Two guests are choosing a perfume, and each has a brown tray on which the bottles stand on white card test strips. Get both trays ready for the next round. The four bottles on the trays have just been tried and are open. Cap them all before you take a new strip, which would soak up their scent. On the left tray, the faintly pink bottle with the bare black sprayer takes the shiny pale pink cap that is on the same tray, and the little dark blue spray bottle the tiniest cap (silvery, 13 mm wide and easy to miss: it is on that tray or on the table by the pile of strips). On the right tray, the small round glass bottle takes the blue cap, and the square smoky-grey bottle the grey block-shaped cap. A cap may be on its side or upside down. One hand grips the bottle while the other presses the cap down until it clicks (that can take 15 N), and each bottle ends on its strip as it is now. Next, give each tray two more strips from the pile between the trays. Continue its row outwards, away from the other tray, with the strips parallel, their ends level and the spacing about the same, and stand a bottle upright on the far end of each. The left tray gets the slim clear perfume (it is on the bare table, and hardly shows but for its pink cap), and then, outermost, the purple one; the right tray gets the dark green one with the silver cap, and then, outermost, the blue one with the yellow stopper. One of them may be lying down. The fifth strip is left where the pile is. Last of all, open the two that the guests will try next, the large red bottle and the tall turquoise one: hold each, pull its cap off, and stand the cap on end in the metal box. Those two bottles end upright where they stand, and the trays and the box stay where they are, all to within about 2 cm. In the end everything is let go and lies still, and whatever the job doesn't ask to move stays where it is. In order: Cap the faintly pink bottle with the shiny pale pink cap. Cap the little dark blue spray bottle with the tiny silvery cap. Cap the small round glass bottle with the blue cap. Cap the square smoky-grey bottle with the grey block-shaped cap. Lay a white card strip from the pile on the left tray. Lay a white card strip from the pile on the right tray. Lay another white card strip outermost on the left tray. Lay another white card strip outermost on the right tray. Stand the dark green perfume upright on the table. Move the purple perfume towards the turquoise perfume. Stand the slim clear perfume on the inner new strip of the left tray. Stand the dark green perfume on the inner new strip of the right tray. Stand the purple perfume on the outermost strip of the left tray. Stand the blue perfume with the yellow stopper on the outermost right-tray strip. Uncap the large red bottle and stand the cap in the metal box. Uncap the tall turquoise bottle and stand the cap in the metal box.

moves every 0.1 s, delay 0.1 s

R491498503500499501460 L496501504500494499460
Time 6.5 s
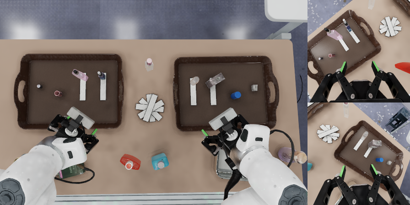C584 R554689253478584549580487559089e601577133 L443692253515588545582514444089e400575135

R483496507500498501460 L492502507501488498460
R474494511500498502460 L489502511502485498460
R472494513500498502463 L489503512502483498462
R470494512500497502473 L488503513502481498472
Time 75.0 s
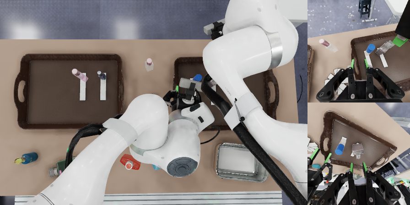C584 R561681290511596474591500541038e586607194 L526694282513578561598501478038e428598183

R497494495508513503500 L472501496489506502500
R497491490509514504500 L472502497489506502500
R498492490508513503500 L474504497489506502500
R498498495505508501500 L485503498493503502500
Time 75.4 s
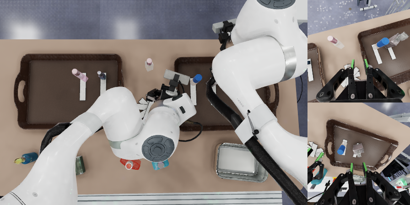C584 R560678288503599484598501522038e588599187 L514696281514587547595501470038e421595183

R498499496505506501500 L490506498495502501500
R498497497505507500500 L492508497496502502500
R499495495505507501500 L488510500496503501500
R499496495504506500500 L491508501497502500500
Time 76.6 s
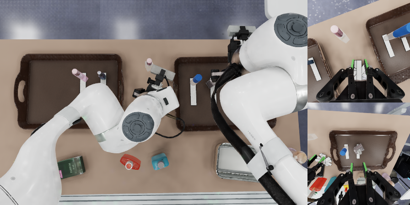C584 R559675285499600500600501499038e591589174 L505703280513592537593501464038e415595186

hold
hold
hold
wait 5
L501509500499500499500
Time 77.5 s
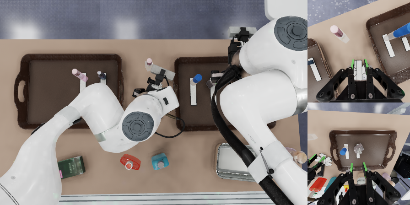C584 R559674285500600501600500499038e591588173 L505703280513592537593501464038e416596186

L501517500
L501518501
L501510501
L501504500
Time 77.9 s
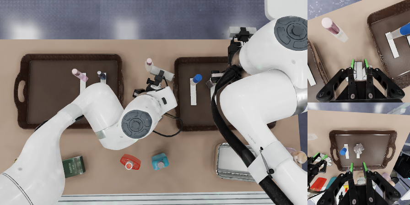C584 R559674285500600500600500499038e591588173 L505709280514592536593500464038e416598189

L500506500
L500505500500499500462
L501502500500500500462
L501499500500500500464
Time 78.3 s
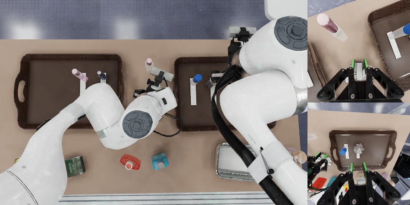C584 R559674284500600500600500499038e591588173 L505710280514592536593500464026e417599189

L500500500500500500475
L499500500500500500478
L499500500500500500478
R493504499501502500500 L500500499500500500478
R486507498503503500500
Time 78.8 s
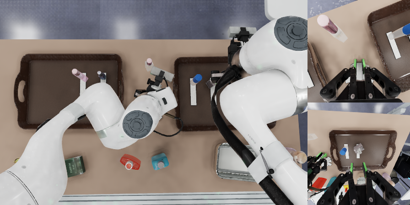C584 R558675284500600501600500498038e590588173 L505710280514592536593500464022e417599189

R477512497505504500500 L500496499
R475513496505505499500 L500492500
R474513496505505499500 L495484501500499500490
R474513497506504500500 L489479501
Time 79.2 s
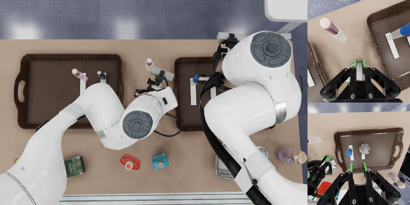C584 R547679283501600507600500491038e588588171 L505707281514592536594500465022e416597187

R475513498506504500500 L479480503500498501490
R476513497506505499500 L473485504499497501490
R474512497505505499500 L471488505499497500490
R474513497505505499500 L471487505499497500490
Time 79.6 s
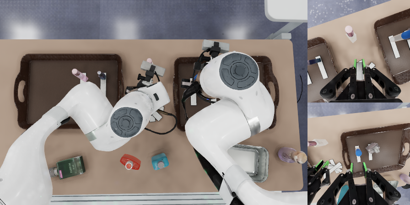C584 R536684281502599515599500485038e585588170 L495700283512592536595500469022e412593183

R475514498505505499500 L471486505500497500490
R475514498506505499500 L472487504500497500490
R474514498506505499500 L472488505500497500490
R475513498506505499500 L472489505
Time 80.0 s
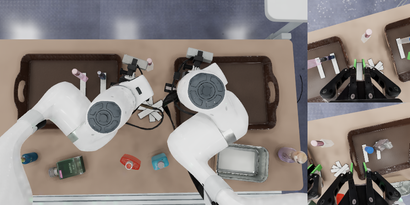C584 R525690280505597523597500477038e581589170 L483695286510592537596500474022e408589178

R475513498505504499500 L472489505500498500490
R475513498505504499500 L471489505500497499490
R475515499505505499500 L471488505500497500490
R475515499505505498500 L471489505500497500490
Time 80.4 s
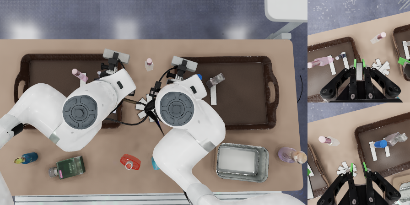C584 R515695278508595529596500471038e576591171 L470690289509592538597500478022e406586174

R477517499505505498500 L472489505499497500490
R478518500505504499500 L472489505499497500490
R482517500504503499500 L471489506500497500490
R486514501503503499500 L471489505500497500490
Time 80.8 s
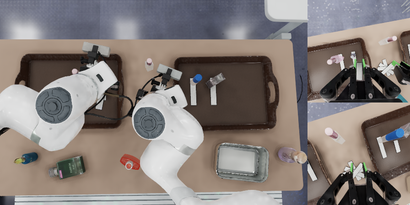C584 R505703277512593534594500466038e571595173 L458685292507592538598500483022e404584170

R492506502 L471489505500497500490
R498502502 L471489506500497500490
R502500502 L471491505500497500490
L471493505499497500490
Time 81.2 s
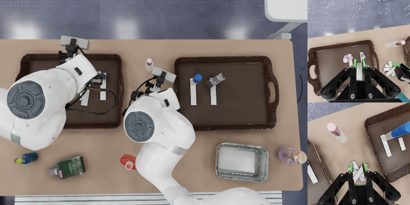C584 R504704277513593535593500464038e568597174 L446681295505592539599500488022e402582167

L470496506499497500490
L470498507500497500490
L469501507500497500490
L470502506500497500490
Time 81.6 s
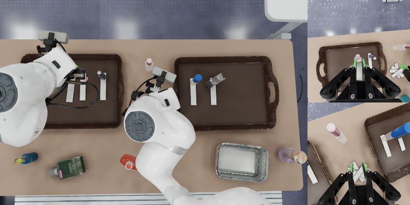C584 R504704277513593535593500464038e568597174 L432680298503592538600500493022e400582167

L473509506500497500490
L476515506
L481524506500498500490
L484527505
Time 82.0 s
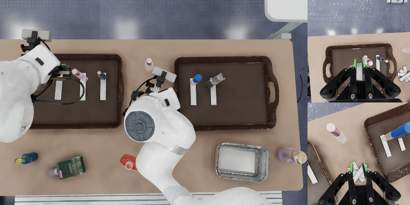C584 R504704277513593535593500464038e568597174 L422686300502593538600500497022e398583169

L487529504
L488527504501498500490
L492516503
L496513503
